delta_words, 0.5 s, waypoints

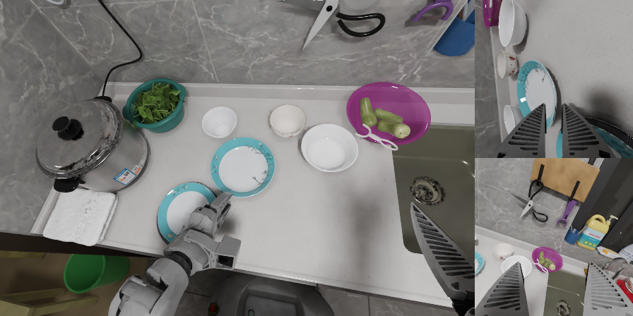R 256 325 58, 22 37 90, 93 -35 -8, 118. L -122 630 161, 23 71 67, -23 71 -67, 30. Camera 694, -13 90 42, 99 15 0

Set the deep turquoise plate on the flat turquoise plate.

L right 9 down 29 away 29 open 1
